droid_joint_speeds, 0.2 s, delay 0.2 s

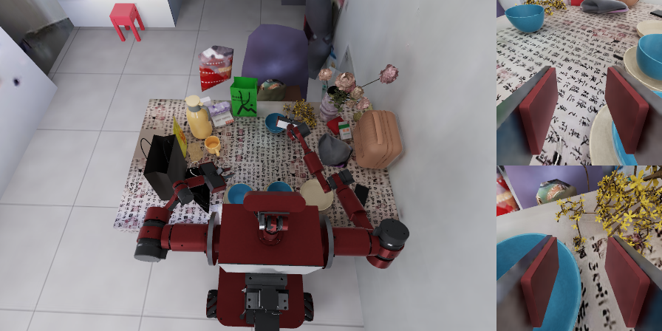R joints 156 -99 -118 -32 -8 47 49, 810 -156 110, 82 -6 -57, -19 -97 -16, 33. L joints -82 -70 126 -138 -26 56 12, 411 182 164, 48 -76 -44, -84 -53 1, 33. Camera -169 49 1375, 46 3 -89, 3 -100 -2

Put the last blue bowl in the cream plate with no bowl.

[0.04, -0.05, -0.04, 0.28, -0.03, -0.22, 0.13, 0.64, 0.00, 0.00, 0.00, 0.00, 0.00, 0.00, 0.00, 0.64]
